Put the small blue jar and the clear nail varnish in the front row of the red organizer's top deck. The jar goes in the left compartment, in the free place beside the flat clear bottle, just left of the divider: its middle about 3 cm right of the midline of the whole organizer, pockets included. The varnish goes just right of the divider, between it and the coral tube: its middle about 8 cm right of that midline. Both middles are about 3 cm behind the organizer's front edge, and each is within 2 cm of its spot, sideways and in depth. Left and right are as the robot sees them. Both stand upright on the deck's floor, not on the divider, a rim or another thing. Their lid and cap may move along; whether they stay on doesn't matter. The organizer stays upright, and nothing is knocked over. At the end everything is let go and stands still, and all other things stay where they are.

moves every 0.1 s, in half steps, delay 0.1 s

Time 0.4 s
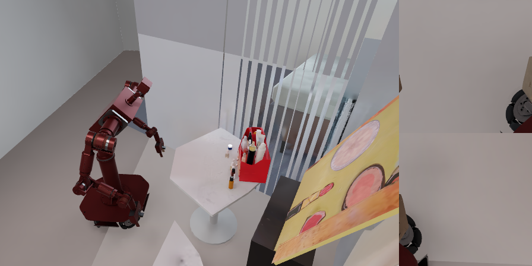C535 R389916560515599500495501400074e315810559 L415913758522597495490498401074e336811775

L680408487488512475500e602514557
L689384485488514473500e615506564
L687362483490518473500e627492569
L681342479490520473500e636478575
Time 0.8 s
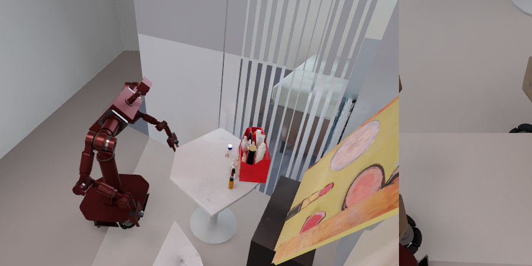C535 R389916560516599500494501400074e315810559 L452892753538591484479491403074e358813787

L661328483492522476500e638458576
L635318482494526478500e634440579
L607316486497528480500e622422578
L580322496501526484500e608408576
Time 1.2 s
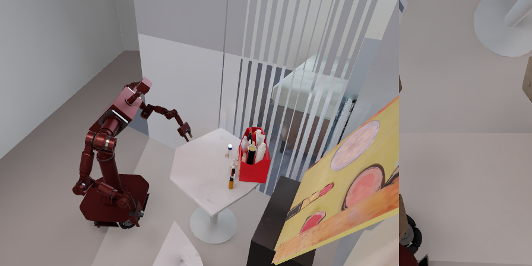C535 R389916560515599500494501400074e315810559 L483856746547583470459490409074e385803803

L553332506503524488500e592396574
L527344512505522492500e571390567
L504358524510518495500e551388565
L488374531510516497500e530390560
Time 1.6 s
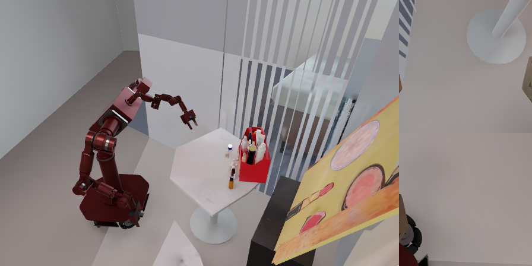C535 R389916560515599500494501400074e315810559 L491823746546581463442496418074e403782817

L475392538508512499500e512396553
L465412537508510503500e497408546
L461422537508506503500e491418539
L458436535506504504500e480430534
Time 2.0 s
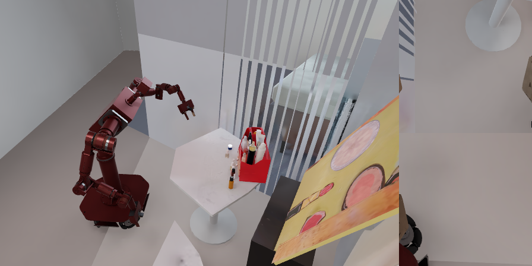C535 R389916560515599500494501400074e315810559 L484803753541584464434500425074e407762828

L460452529502504504500e476446528
L466462525502502504500e478460522
L475474518e483472513
L487484511500498502500e489484509
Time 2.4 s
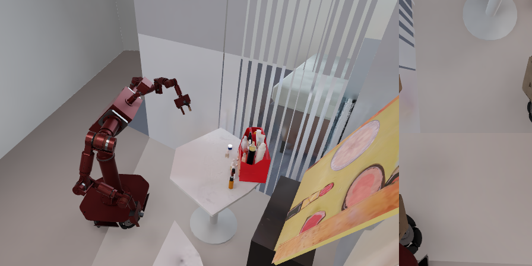C535 R389916560515599500494501400074e315810559 L476795758537587466432500427074e403752833

L496490506e496492504
L500494504
L500496502
L502496502
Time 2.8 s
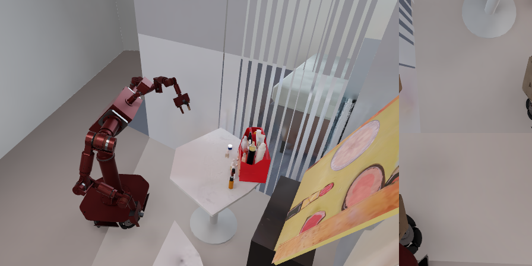C535 R389916560515599500494501400074e315810559 L474793759536587466432500427074e403749834

L502496502
L500496502
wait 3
B505499498
B509497495
B514495493
B517494492
B518493491
B518493491
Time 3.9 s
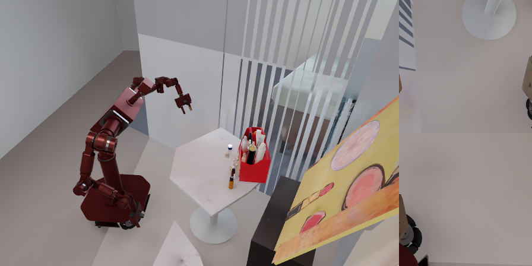C535 R391916558515599500493501400074e316810558 L478793756535587466431500428074e407749832

B518493491
B518493491
B518493491
B518493491
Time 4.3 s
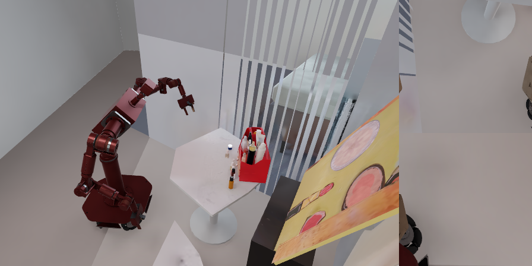C535 R393916554515599500491501400074e319810556 L484793751535587465430500429074e414749828

B518493491
B517493491
B517493491
B517493492
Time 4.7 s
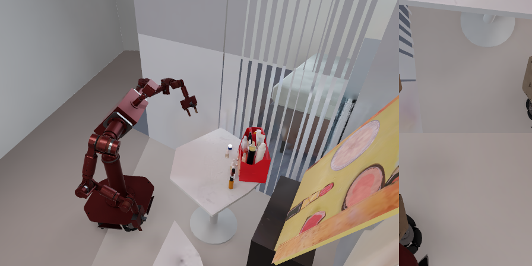C535 R396916551515599499490501401074e322810553 L490793745534587465429500430074e422749824

B518493492
B518493491
B518493491
B518493491
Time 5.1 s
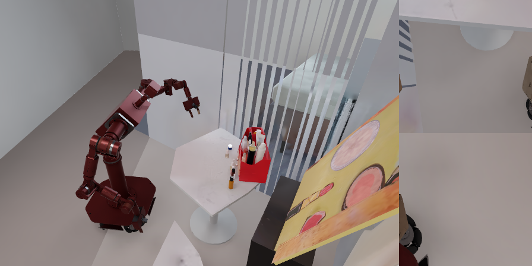C535 R398916547515599499488501401074e324810551 L496793740534587464427500431074e429749820

B518493491
B518493491
B518493491
B518493491
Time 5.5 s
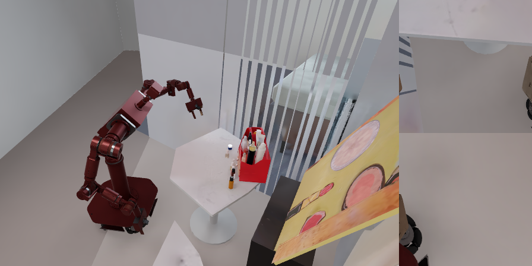C535 R401916544515599499486501401074e327810549 L502793735533587464426500433074e436749816

B518493491
B518493491
B518493491
B518493491
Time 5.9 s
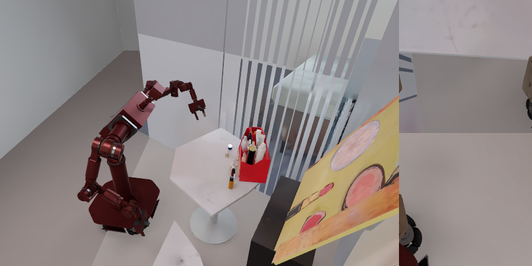C535 R403916540515599499484501401074e329810546 L508793729532587463425500434074e443749811

B518493491
B518493491
B518493491
B517493491
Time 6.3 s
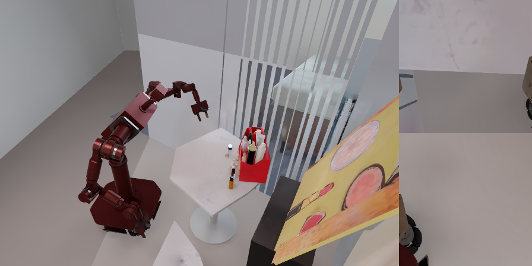C535 R406916536515599498483501402074e332810544 L513793724532587463424500435074e451749807

B517494491
B517494492
B518494492
B518493491
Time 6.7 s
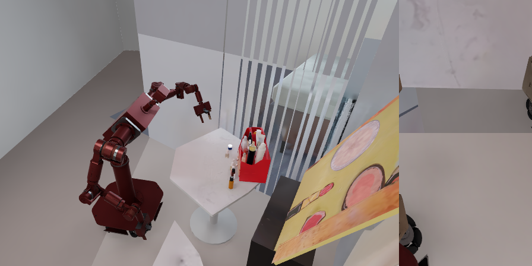C535 R408916533515599498481501402074e334810542 L519793718531587462423500436074e457749802

B518493491
B518493491
B518493491
B518493491
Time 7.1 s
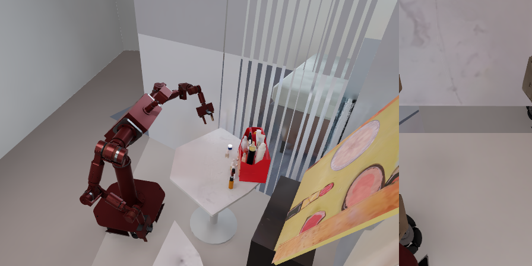C535 R410916529515599498479501402074e337810539 L524793713530587461422500438074e464749798

B518493491
B518493491
B518493491
B518493491
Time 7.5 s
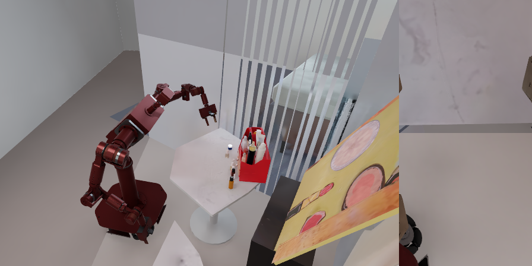C535 R412916525515599498478501403074e339810537 L529793707530587461421500439074e470749793

B518493491
B518493491
B518493491
B518493492
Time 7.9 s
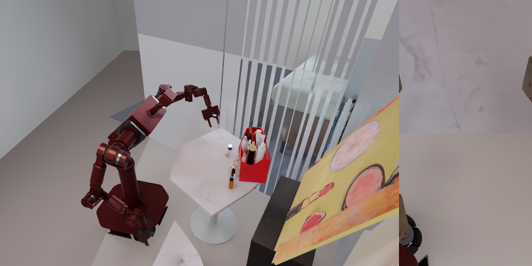C535 R414916521515599497476501403074e341810534 L535793701529587460420500441074e478749788

B518494492
B518494491
B518494491
B518493491
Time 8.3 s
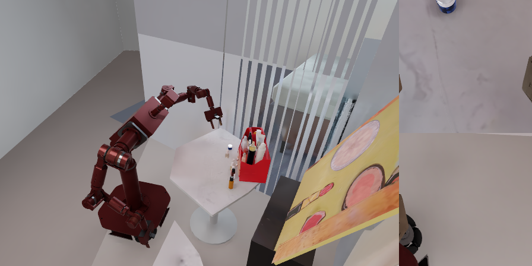C535 R416916517515599497474501403074e344810531 L540793695528587460419500442074e485749783

B518493491
B518493491
B518493491
B518493491
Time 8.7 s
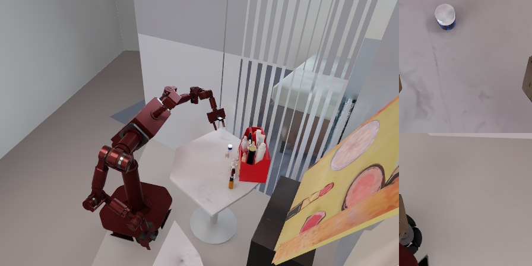C535 R418916513515599497473501404074e346810529 L545793689528587459418500443074e491749778

B518493491
B518493491
B518493491
B518493492
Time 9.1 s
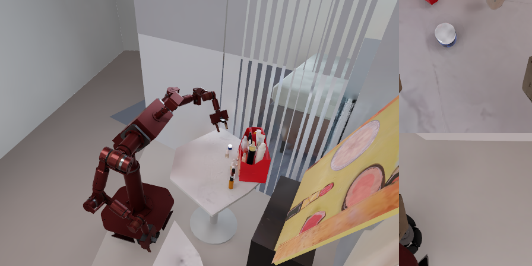C535 R420916509515599497471501404074e348810526 L550793682527587459417500445074e498749772

B518493492
B518494491
B517494491
B517494491
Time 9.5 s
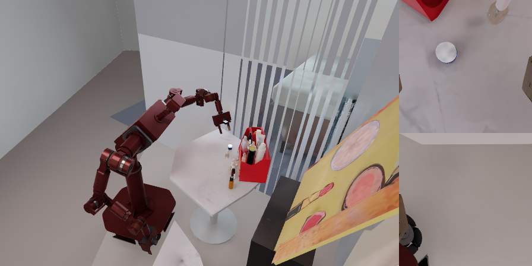C535 R422916505515599496469501405074e350810523 L555793676526587459416500446074e504749767

B517493491
B518493491
B518493491
B514495494
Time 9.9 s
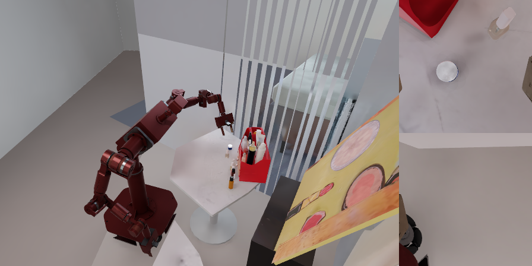C535 R424916501515599496468501405074e352810521 L559793670525587458415500448074e510749762

B509497496
hold
hold
hold
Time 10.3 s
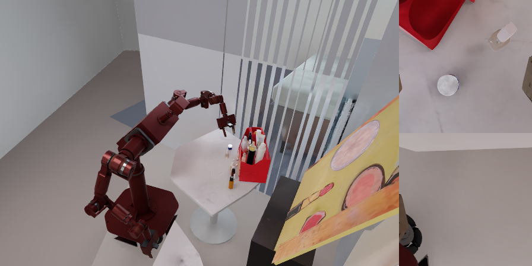C535 R425916499515599496467501406074e353810519 L562793666525587458414500449074e514749759

hold
L507516506500496500476
L511534513499492498476
L516562520499490498493
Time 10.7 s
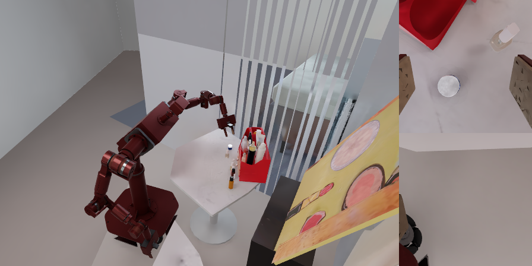C535 R425916499515599496467501406074e353810519 L563795667526587458415500447055e513750759

L517586523500488500500
L510580515501492502500
L503568508
L501546504e491524499
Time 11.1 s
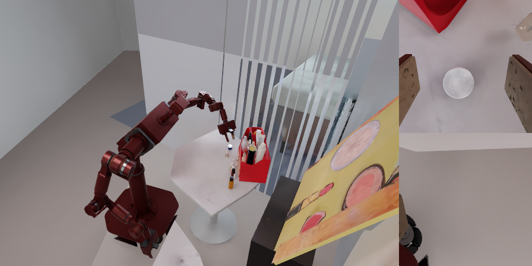C535 R425916499515599496467501406074e353810519 L565810670529587459419500442051e509753762

L501528502e493522498
L498514501
hold
hold
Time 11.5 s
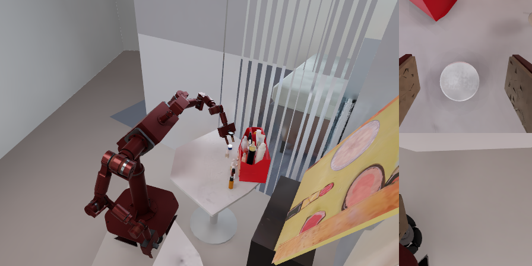C535 R425916499515599496467501406074e353810519 L565816671529587460419499441051e507756761

hold
L502512499
L503524501
L503532501
L503536501
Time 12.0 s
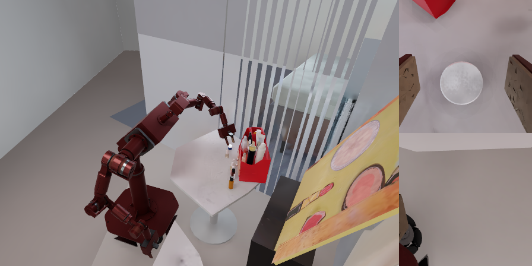C535 R425916499515599496467501406074e353810519 L566818671529587460419499441051e507756761

L500528500
L498518501
L500508500500500500460
L500502500500500500460e497510499
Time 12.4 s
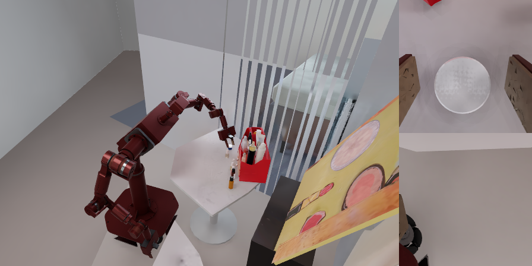C535 R425916499515599496467501406074e353810519 L566824671529587460419499441042e507758761

L500500500500500500469e497510499
L500502500500500500469
L500500500500500500469
hold
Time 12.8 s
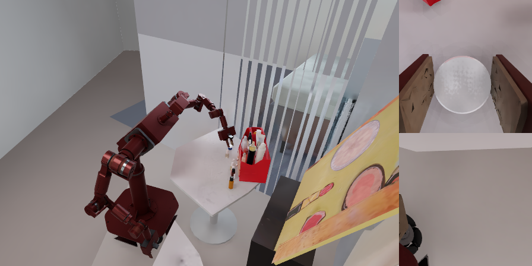C535 R425916499515599496467501406074e353810519 L566824671529587459419499441032e507759761

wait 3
L499482498
L500462494500496500490
L501422487500490500490
L499390481500486500490
L499382462499482498490
